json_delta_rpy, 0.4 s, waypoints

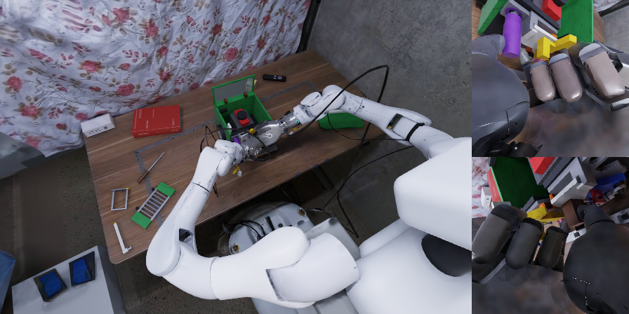R 521 -25 112, 72 2 -69, 0 -100 -2, 15, tips -59 -149 229, -60 -175 228, -25 -142 141, -5 -144 132, 11 -151 128. L 518 78 119, 86 3 -50, -5 -99 -14, 18, tips -68 150 214, -70 182 219, -35 149 126, -22 154 116, -3 163 109. Camera 30 341 963, 46 -23 -86, -45 -89 0

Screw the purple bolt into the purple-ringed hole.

{"right": {"position": {"x": 0.6, "y": 0.5, "z": 1.1}, "rotation": {"roll": 0.0, "pitch": -0.1, "yaw": -0.2}, "grip": 0.32, "thumb": {"thumb_x": -3.5, "thumb_y": 5.6, "thumb_z": 2.0}, "index": {"index_x": -1.7, "index_y": -4.2, "index_z": 1.5}, "little": {"little_x": 0.0, "little_y": -0.1, "little_z": -0.1}}, "left": {"position": {"x": 0.5, "y": 0.4, "z": -0.1}, "rotation": {"roll": 0.2, "pitch": -0.1, "yaw": 0.0}, "grip": 0.00, "thumb": {"thumb_x": -0.2, "thumb_y": -0.4, "thumb_z": 0.2}}}
